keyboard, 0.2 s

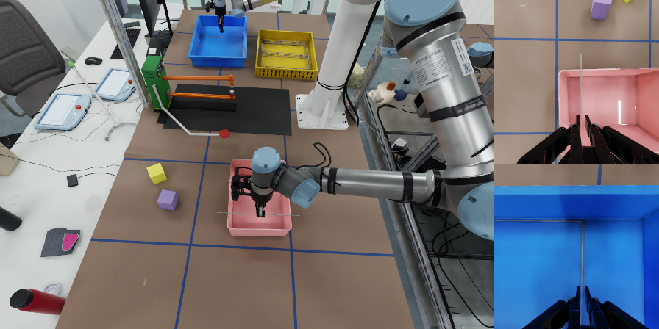R -168 953 1875, 0 100 0, 2 0 100, 14. L 61 851 401, 0 100 0, 3 0 100, 16. Camera 1007, 2 82 58, 100 -2 0

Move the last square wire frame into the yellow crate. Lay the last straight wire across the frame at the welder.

R> f4 L> f6
